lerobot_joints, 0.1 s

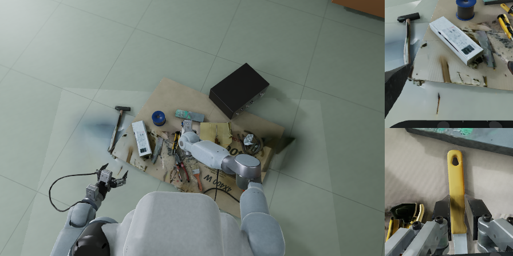R joints -17 86 -62 45 96 -13 37, 575 17 13, 50 6 -87, 12 -99 0, 17. L joints 118 -60 -48 -113 -24 6 15, 300 334 212, 79 -22 -58, -28 -96 -2, 101. Camera 55 -20 1461, 35 1 -94, 5 -100 1
{"right_j1.pos": -17.1, "right_j2.pos": 86.1, "right_j3.pos": -62.5, "right_j4.pos": 44.9, "right_j5.pos": 95.9, "right_j6.pos": -12.9, "right_j7.pos": 36.7, "right_grip.pos": 17, "left_j1.pos": 118.3, "left_j2.pos": -59.5, "left_j3.pos": -47.6, "left_j4.pos": -113.3, "left_j5.pos": -24.0, "left_j6.pos": 5.8, "left_j7.pos": 15.3, "left_grip.pos": 100}

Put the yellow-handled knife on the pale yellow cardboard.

{"right_j1.pos": -16.6, "right_j2.pos": 85.1, "right_j3.pos": -62.2, "right_j4.pos": 47.2, "right_j5.pos": 96.3, "right_j6.pos": -13.3, "right_j7.pos": 38.0, "right_grip.pos": 0, "left_j1.pos": 118.3, "left_j2.pos": -59.5, "left_j3.pos": -47.6, "left_j4.pos": -113.3, "left_j5.pos": -24.0, "left_j6.pos": 5.8, "left_j7.pos": 15.3, "left_grip.pos": 100}
